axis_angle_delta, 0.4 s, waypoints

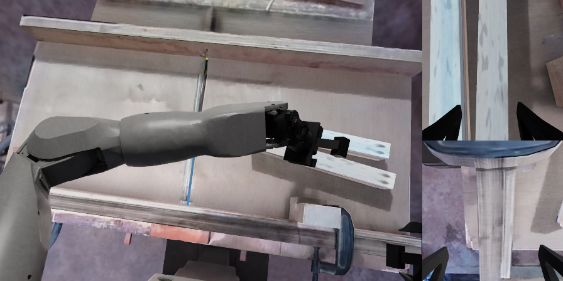R 224 -441 194, 0 18 -98, 100 -2 -1, 89. L 440 -248 134, -10 -54 -84, -98 19 -1, 53. Camera 294 -47 925, 19 8 -98, 11 -99 -6

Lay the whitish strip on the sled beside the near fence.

right position: 0.0 0.0 0.0
left position: -0.7 -3.9 -5.1; rotation: 0.48 0.56 -0.68 0.7; gripper: 5.4
